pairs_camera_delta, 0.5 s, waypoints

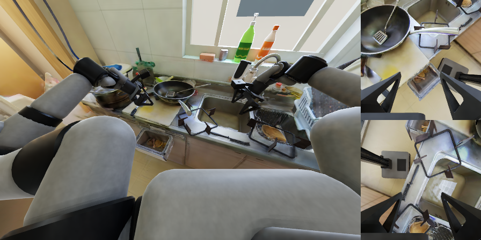R 283 -67 498, -38 66 65, -4 -72 70, 89. L -165 -109 522, 56 32 76, 48 63 -61, 89. Base. Camera 501, 0 -70 -72

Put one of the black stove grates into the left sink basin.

R: position x=+0 y=+0 z=+0 grip=-1 | L: position x=+0 y=+0 z=+0 rotation rx=+0.1 ry=-0.1 rz=+0.0 | base forward=+25 left=-4 turn_left=+0.3
